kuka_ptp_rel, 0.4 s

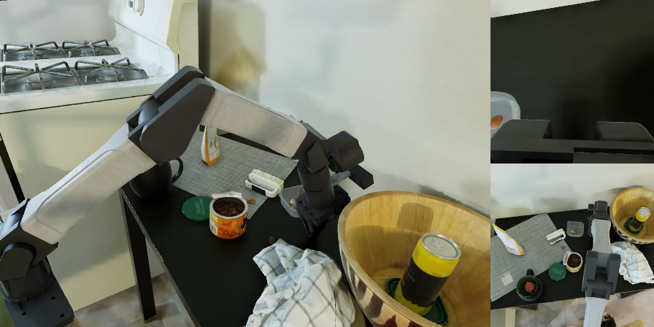R joints -25 143 117 -39 -2 -4, 492 -223 13, 40 -15 -91, -35 -94 0, 10. Camera 1 -464 503, 62 59 -52, 71 -70 6

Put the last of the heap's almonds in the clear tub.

PTP_REL {A1 0.04, A2 -6.05, A3 -0.42, A4 -0.46, A5 0.06, A6 -0.05}
GRIP(0.0)
